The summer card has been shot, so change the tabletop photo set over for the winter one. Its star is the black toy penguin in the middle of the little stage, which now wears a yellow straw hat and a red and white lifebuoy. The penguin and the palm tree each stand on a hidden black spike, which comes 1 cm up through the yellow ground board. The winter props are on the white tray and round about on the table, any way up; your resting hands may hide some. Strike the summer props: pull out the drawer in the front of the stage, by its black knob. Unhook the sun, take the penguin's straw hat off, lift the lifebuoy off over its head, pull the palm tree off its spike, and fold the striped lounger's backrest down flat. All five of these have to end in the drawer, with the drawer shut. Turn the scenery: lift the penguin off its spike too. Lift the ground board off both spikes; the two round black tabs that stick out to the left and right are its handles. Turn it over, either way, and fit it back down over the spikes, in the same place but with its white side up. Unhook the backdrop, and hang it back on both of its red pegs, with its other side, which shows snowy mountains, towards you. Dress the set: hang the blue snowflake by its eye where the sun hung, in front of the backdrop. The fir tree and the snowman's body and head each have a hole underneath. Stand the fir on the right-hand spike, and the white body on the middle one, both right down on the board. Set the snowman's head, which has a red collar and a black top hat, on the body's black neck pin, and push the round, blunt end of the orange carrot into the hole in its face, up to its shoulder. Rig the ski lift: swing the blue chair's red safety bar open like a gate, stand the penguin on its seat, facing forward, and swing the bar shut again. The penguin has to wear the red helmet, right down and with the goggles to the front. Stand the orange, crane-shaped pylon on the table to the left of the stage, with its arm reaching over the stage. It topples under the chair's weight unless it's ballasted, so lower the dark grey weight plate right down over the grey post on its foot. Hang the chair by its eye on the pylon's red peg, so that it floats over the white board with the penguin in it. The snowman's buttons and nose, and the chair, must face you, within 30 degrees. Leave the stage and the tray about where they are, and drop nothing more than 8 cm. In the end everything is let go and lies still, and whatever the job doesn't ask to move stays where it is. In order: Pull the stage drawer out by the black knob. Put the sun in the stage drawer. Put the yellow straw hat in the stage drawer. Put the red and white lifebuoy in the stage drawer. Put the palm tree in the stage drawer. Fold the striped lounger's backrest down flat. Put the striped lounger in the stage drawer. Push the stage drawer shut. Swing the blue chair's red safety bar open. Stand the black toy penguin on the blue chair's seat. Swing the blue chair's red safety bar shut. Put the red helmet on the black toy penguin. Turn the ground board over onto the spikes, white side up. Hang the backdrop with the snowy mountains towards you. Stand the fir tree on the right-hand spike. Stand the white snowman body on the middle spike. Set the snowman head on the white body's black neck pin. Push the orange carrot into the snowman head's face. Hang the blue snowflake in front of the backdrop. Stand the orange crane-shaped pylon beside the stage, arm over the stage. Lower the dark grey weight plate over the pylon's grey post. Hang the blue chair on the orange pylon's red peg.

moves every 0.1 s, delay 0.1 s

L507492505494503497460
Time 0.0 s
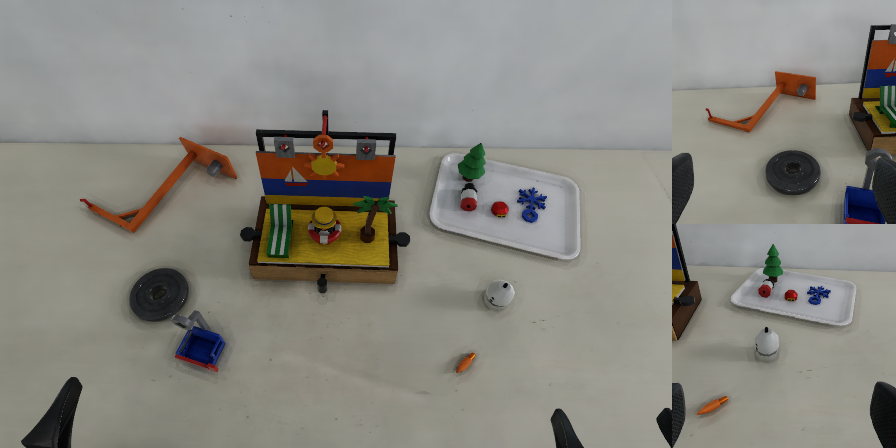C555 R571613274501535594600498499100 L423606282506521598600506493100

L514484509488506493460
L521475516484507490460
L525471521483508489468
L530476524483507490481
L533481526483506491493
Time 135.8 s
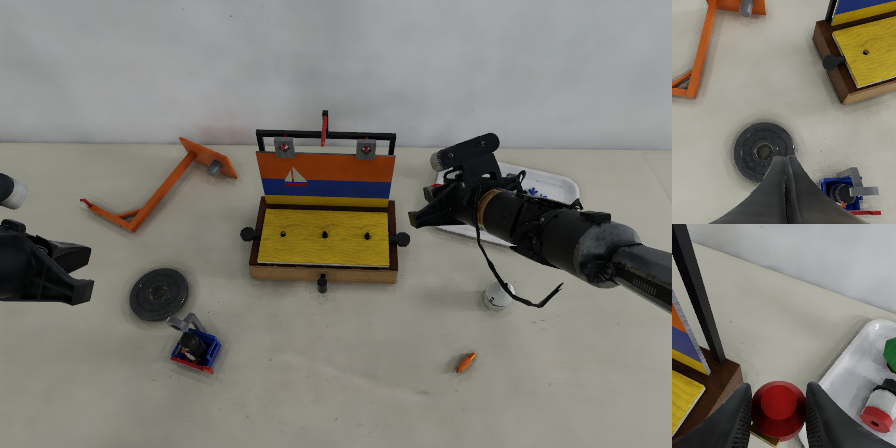C555 R541625359473561575592494538029 L431600314524577560593500463000

R469504482495503499500
R476502486496502500500
R478503484496502500500
R476504481496503499500
R473507477495503498500
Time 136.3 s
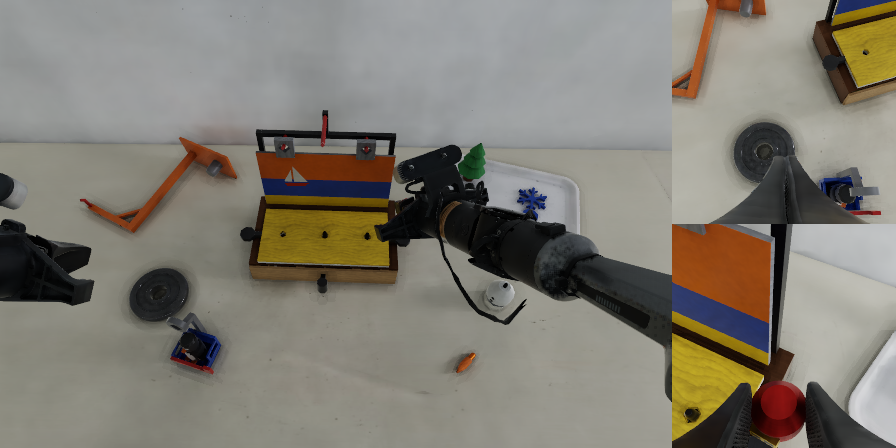C555 R530627353475565571593495537029 L431600314524577560593500463000

R479504483497502499500
R480504481497502499500
R479505478497502498500
R476508474497503497500
R482505481498502498500
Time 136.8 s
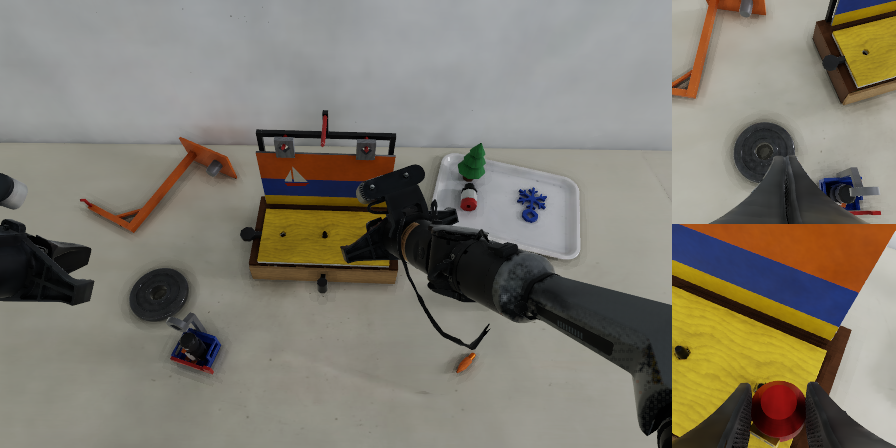C555 R518631345477570567593495536029 L431600314524577560593500463000

R482503480499501498500
R481504477499501496500
R478507473498501495500
R484504480499501497500
R484504479499501497500
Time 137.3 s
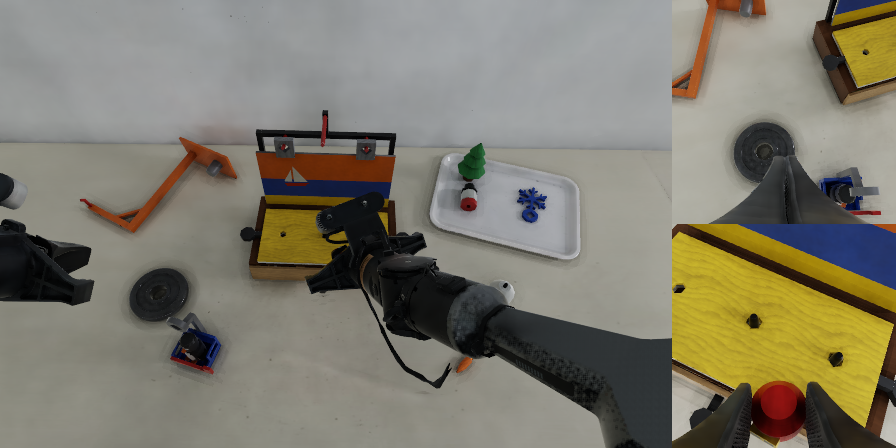C555 R507633335479573565592493538029 L431600314524577560593500463000

R482505476499502497500
R480506471499502496500
R485506478499502497500
R485506478500502497500
R482506476500502497500
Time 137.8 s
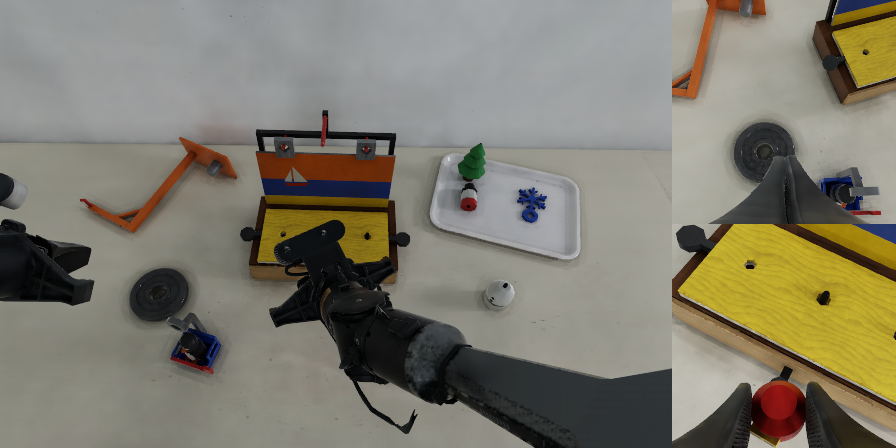C555 R497634325480574564591490540029 L431600314524577560593500463000

R479505472501502497500
R483503480
R481501482
R477499481503502499500
R474498477504503499500
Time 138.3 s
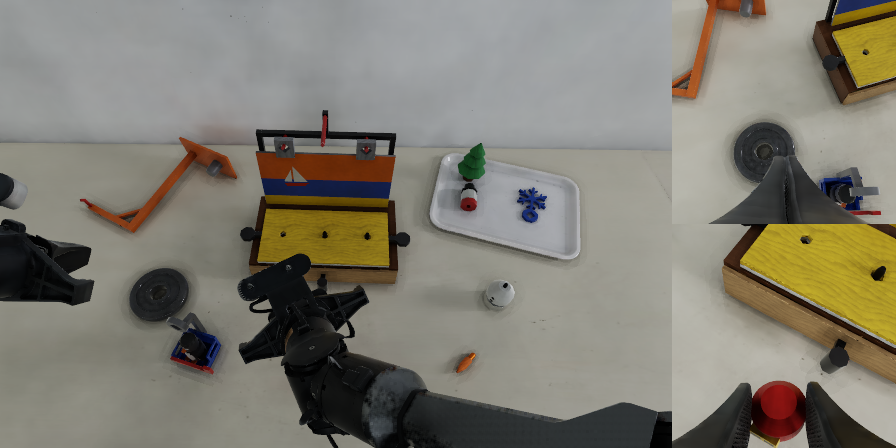C555 R488636315482574564590486541029 L431600314524577560593500463000

R480499482503502500500
R479498484503503501500
R475497484504505501500
R471496482505506502500
R479497485504504502500
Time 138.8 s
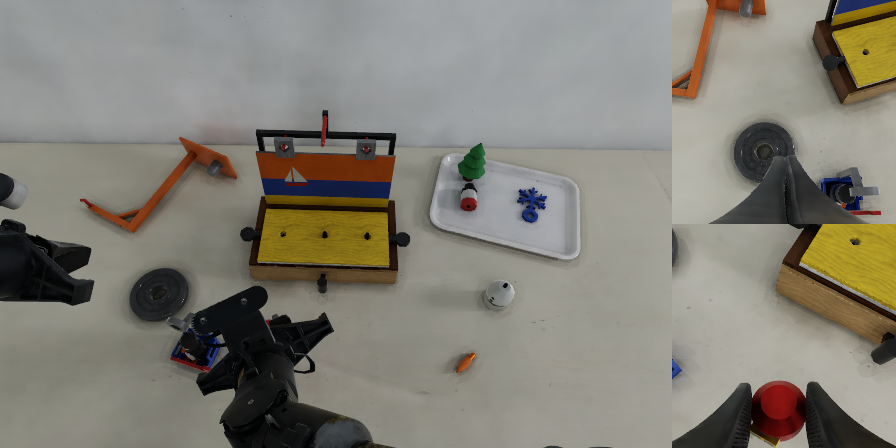C555 R476636307483572568591484539029 L431600314524577560593500463000

R477498488505506503500
R472497489506508504500
R467496489507509505500
R464496488507510507500
R468497492507511508500
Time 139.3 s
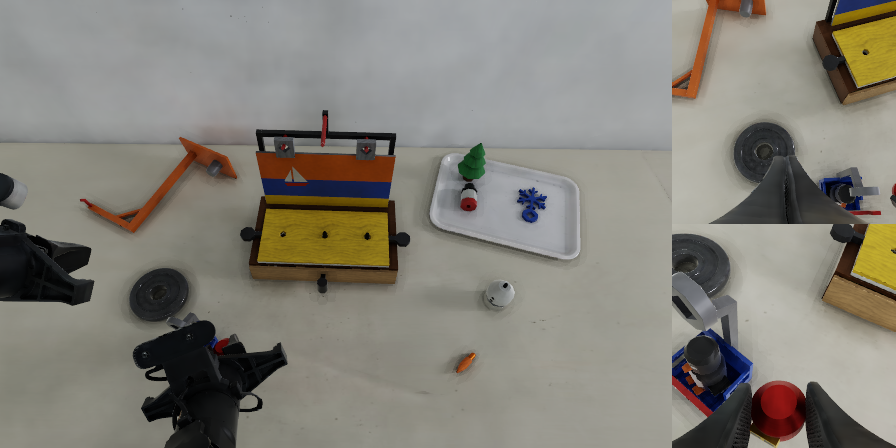C555 R463636300484566574593486533029 L431600314524577560593500463000

R475498497506511508500
R482498499505510507500
R486497501504509506500
R488497502504508506500
R491497502504508505500
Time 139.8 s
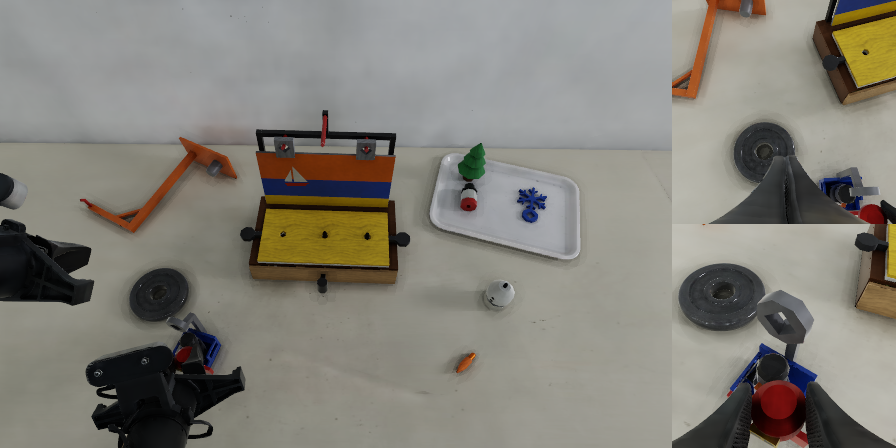C555 R452637298486559579597493522029 L431600314524577560593500463000

R493498502503507505500
R494497502503506504500
R493497502503506504500
R493497502503506504500
R495497502502506504500
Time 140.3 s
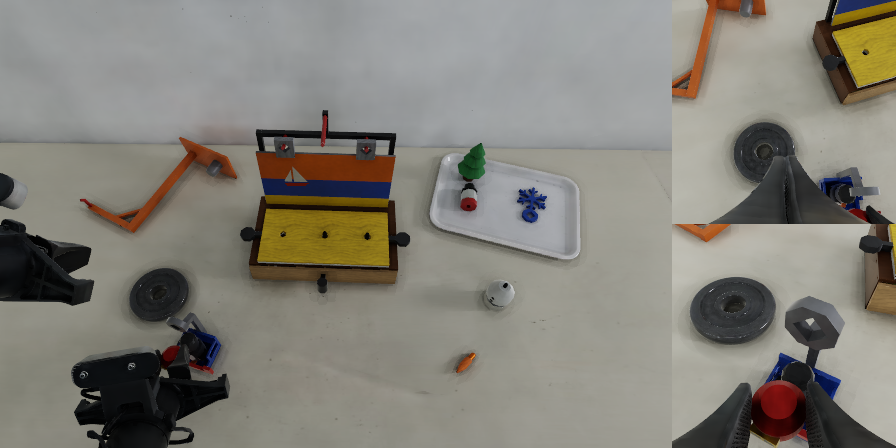C555 R447637299488556582599498516029 L431600314524577560593500463000

R499498501502504503500
R501498501501503501500
R502497502
R502497502
R502497502
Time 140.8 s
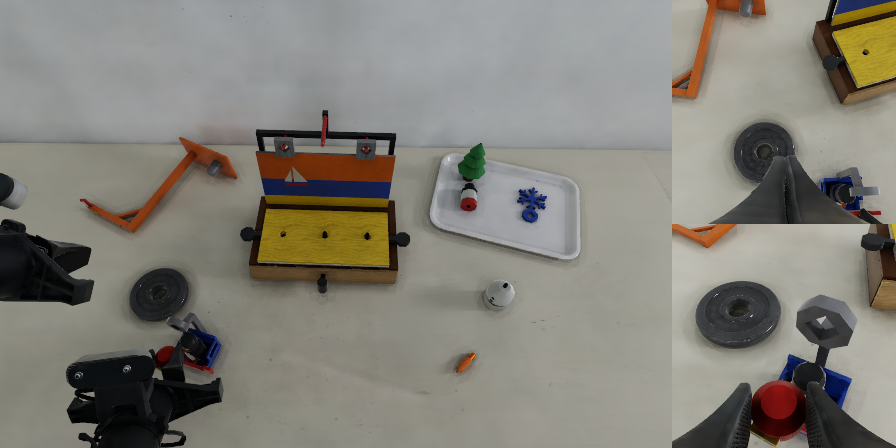C555 R446637299488555583599501513029 L431600314524577560593500463000

R503497502
R502498501
hold
hold
hold
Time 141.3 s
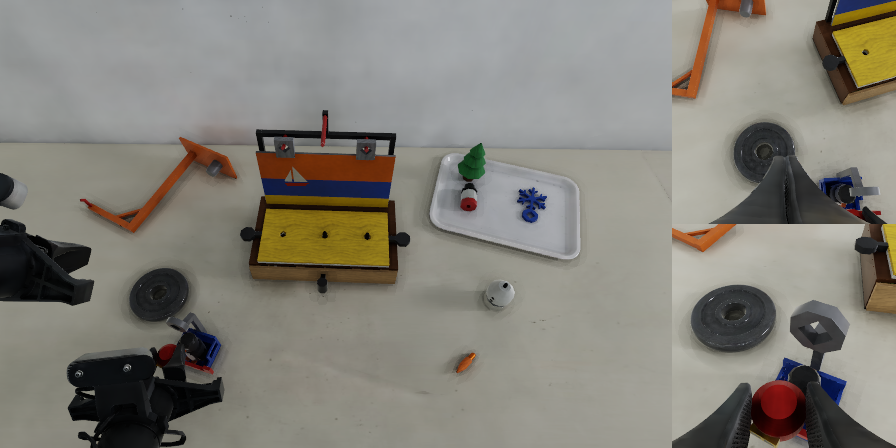C555 R447636299490554583599501511029 L431600314524577560593500463000

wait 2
R502500505
R505500511
R506500515501501500500
R506500516
R506499515
R505500513
R504501512
